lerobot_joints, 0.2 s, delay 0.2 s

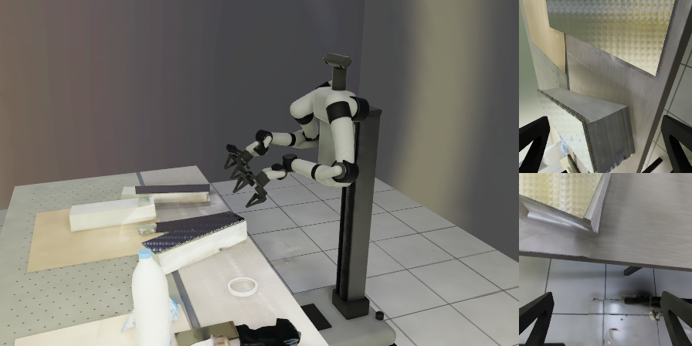R joints 34 42 17 -150 37 59 19, 429 -284 89, 73 -13 -67, 3 -98 22, 89. L joints -14 35 -68 -123 -68 76 -31, 484 64 103, 80 8 -59, -59 -6 -81, 89. Torso joints 690. Base. Camera 1048 1776 868, -33 -88 -34, -94 35 0
{"right_j1.pos": 34.2, "right_j2.pos": 41.6, "right_j3.pos": 17.0, "right_j4.pos": -149.5, "right_j5.pos": 36.8, "right_j6.pos": 59.0, "right_j7.pos": 19.2, "right_grip.pos": 99, "left_j1.pos": -14.0, "left_j2.pos": 34.9, "left_j3.pos": -68.0, "left_j4.pos": -123.1, "left_j5.pos": -68.1, "left_j6.pos": 76.1, "left_j7.pos": -31.1, "left_grip.pos": 99, "t1.pos": 690.3, "forward.pos": 0.0, "left.pos": 0.0, "turn_left.pos": 0.0}

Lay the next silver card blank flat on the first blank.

{"right_j1.pos": 34.2, "right_j2.pos": 41.6, "right_j3.pos": 17.0, "right_j4.pos": -149.5, "right_j5.pos": 36.8, "right_j6.pos": 59.0, "right_j7.pos": 19.2, "right_grip.pos": 99, "left_j1.pos": -18.5, "left_j2.pos": 37.0, "left_j3.pos": -64.7, "left_j4.pos": -124.4, "left_j5.pos": -63.4, "left_j6.pos": 82.2, "left_j7.pos": -40.4, "left_grip.pos": 100, "t1.pos": 690.3, "forward.pos": 0.0, "left.pos": 0.1, "turn_left.pos": 0.0}
